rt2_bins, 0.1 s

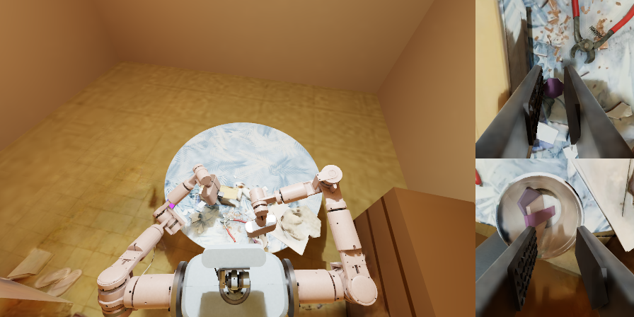R 263 -141 185, 2 -9 -100, 25 -96 9, 31. L 482 92 147, -7 -25 -97, -97 24 1, 16. Camera -69 -9 1258, 62 -1 -78, -2 -100 0

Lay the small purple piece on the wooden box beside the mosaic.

0 128 128 128 128 128 128 160 143 140 125 128 128 128 255
